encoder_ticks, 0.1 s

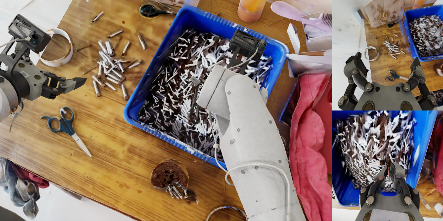R joints -21 -72 23 -64 -28 42 62, 584 -104 68, 40 4 -91, 0 -100 -4, 6. L joints 89 -85 -92 -128 79 -8 -64, 456 230 175, 81 -14 -57, -18 -98 -1, 121. Camera 208 -123 1008, 28 13 -95, 43 -90 0
1807,1225,2310,1317,1732,2529,2759,6,3062,1084,1001,597,2944,1959,1323,121

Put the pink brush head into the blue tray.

1803,1226,2315,1315,1733,2532,2757,18,3062,1084,1001,597,2944,1959,1323,121
